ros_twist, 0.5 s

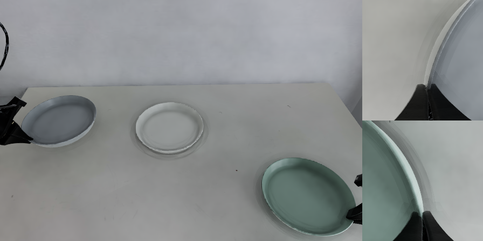R 236 -308 43, 27 37 -89, -58 -68 -46, 4. L 405 382 67, 36 -28 -89, 72 -52 46, 4. Camera 12 10 523, 70 2 -71, 2 -100 -1

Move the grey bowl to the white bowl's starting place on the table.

right_twist: {linear: {x: 0.000, y: 0.001, z: -0.016}, angular: {x: 0.00, y: 0.00, z: 0.00}}
right_gripper: {position: 0.000}
left_twist: {linear: {x: 0.000, y: 0.000, z: 0.000}, angular: {x: 0.00, y: 0.00, z: 0.00}}
left_gripper: {position: 0.000}
